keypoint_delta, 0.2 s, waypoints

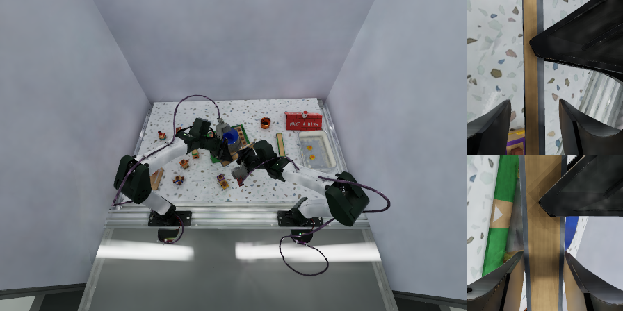R -12 785 466, -79 49 37, -33 -85 42, 31. L -61 780 461, 82 57 8, 43 -52 -74, 38. Camera 932, -4 86 51, 100 5 0

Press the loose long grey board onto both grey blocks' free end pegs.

R500500500490474513510526487 L500497502504496499500500507
